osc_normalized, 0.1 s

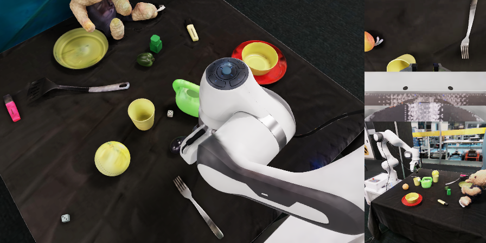R 395 1 133, -3 -6 -100, -1 100 -6, 31. Camera 244 245 761, 35 -30 -89, -64 -77 1

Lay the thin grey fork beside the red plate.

[-0.038, 0.070, -0.022, 0.011, -0.002, 0.006, 0.20]
